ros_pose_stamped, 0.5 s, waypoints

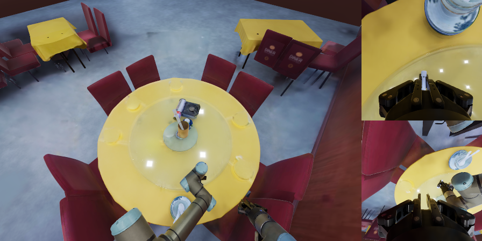R 369 -303 407, 46 1 -89, -1 100 0, 19. L 538 -94 55, -1 0 -100, 13 99 0, 11. Camera 312 24 1224, 55 3 -83, 5 -100 0
right_pose: {position: {x: 0.3688, y: -0.3028, z: 0.4067}, orientation: {x: -0.003, y: 0.971, z: 0.003, w: 0.239}}
right_gripper: {position: 0.0194}
left_pose: {position: {x: 0.5383, y: -0.0942, z: 0.0545}, orientation: {x: -0.065, y: -0.998, z: -0.001, w: 0.007}}
left_gripper: {position: 0.0113}

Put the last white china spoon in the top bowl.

right_gripper: {position: 0.0197}
left_pose: {position: {x: 0.5383, y: -0.0942, z: 0.0995}, orientation: {x: -0.065, y: -0.998, z: 0.000, w: 0.006}}
left_gripper: {position: 0.0000}
